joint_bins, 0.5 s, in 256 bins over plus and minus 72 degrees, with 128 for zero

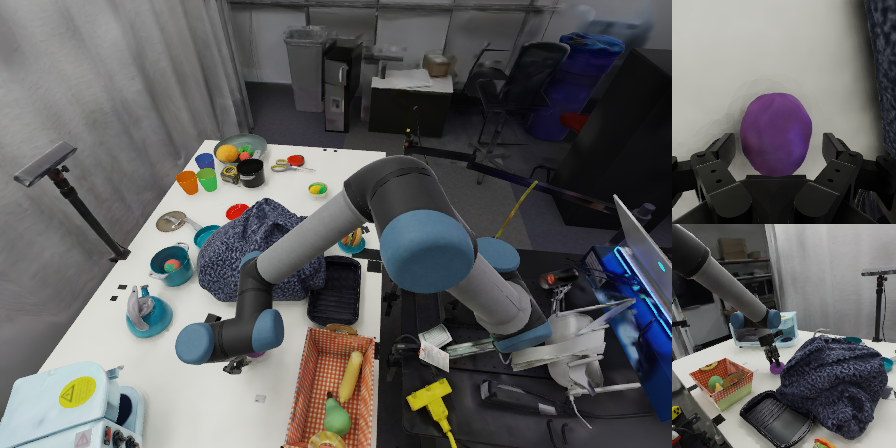R joints -166 -49 93 -121 -111 32, 582 191 42, -11 -39 -91, -25 -88 41, 77. Camera 316 527 910, 8 -68 -73, -99 -12 0

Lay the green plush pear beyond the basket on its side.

133 105 144 137 155 176 233
